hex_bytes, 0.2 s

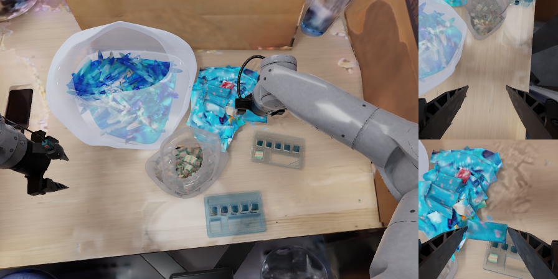R 135 762 429, -3 97 25, 100 3 1, 72. L -348 685 221, 23 97 4, 19 -1 -98, 70. Camera 848, 0 91 41, 100 0 0

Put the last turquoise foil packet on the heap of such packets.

86979F81D80E83E7CE30380080080080080080025D
